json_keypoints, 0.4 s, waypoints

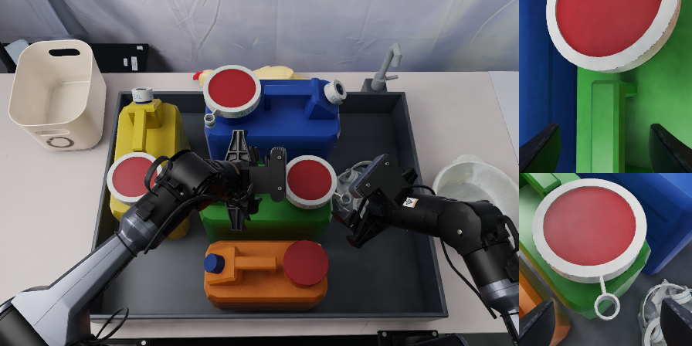R 254 -155 265, 45 46 -76, 73 -69 2, 73. L 297 16 259, 37 -36 -85, -91 3 -41, 61. Camera 2 23 920, 42 -2 -91, -2 -100 1
{"right": {"points": [200.0, -210.2, 357.1, 220.6, -123.2, 264.6, 288.1, -187.1, 266.2]}, "left": {"points": [252.1, 59.3, 361.8, 260.4, 17.0, 242.8, 333.8, 14.4, 276.1]}}

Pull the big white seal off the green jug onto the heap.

{"right": {"points": [211.5, -201.8, 334.9, 234.6, -119.5, 241.7, 292.4, -174.4, 241.7]}, "left": {"points": [259.2, 50.4, 341.7, 266.6, 7.4, 222.7, 340.9, 4.6, 256.3]}}
